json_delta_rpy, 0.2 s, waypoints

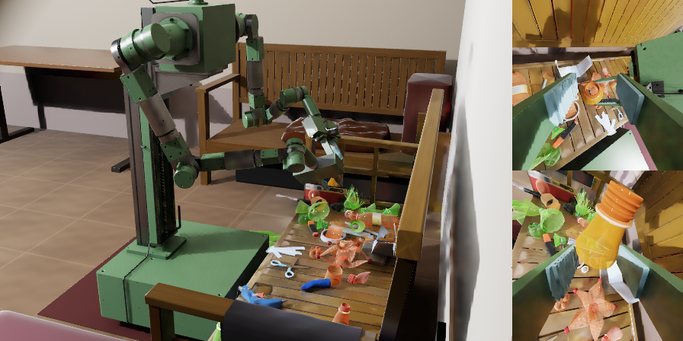R 553 38 245, 31 67 -67, 92 -4 39, 45. L 547 87 332, 56 -52 -64, -38 -86 35, 47. Base. Camera 872 -1655 916, -31 89 -34, 94 33 0

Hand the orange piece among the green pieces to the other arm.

{"right": {"position": {"x": 0.1, "y": -0.1, "z": 0.0}, "rotation": {"roll": -0.1, "pitch": 0.0, "yaw": -0.1}, "grip": 0.48}, "left": {"position": {"x": -4.7, "y": 5.3, "z": 23.5}, "rotation": {"roll": 0.0, "pitch": -0.1, "yaw": 0.0}}, "base": {"forward": 0.0, "left": 0.1, "turn_left": 0.0}}
